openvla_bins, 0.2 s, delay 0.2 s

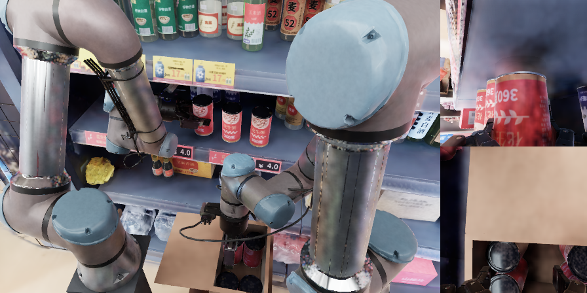R 31 311 834, -4 88 48, 16 -47 87, 77. L -46 -103 987, 92 11 38, -22 -66 72, 66. Camera 373, 0 -74 -67

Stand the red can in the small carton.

128 119 126 129 128 128 254 128 128 128 128 128 128 76
